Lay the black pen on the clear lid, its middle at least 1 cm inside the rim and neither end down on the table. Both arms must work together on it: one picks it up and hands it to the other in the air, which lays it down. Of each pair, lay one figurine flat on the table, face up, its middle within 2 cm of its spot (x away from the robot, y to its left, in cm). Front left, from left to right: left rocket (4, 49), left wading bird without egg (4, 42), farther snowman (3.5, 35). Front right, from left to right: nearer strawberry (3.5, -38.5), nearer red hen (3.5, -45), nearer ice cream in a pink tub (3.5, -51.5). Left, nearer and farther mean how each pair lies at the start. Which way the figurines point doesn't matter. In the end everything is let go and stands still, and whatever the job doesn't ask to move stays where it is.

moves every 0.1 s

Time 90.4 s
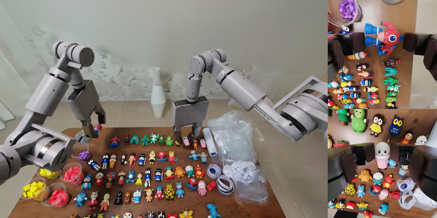C543 R524675381500600500598500522033e582579325 L405666394500600500515500599066e391597324 E500543

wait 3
B496498500
B492495500
B488493500
B485490501
B484489500
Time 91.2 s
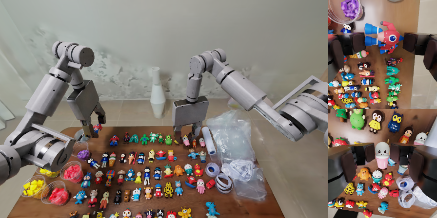C543 R527675374500600500597500523033e586579319 L408665385500600500513500599066e395597315 E500543

B484489500
B484489500
B484489500
B484489501
B484489500
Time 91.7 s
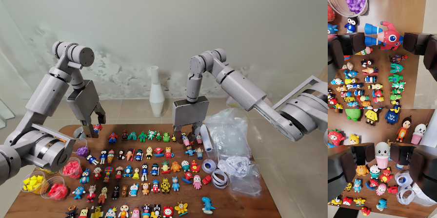C543 R525679376500600500597500522033e584583320 L406670387500600500514500599066e393601317 E500543

B484489500
B484489500
B484489500
B484489500
B484489501
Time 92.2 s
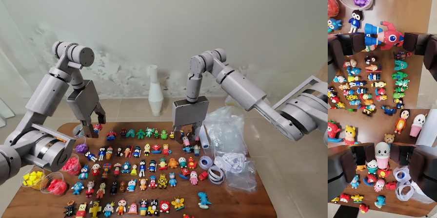C543 R532680379500600500597500523033e591584323 L413671390500600500513500599066e400602320 E500543

B484489501
B484489500
B484489500
B484489500
B484489500
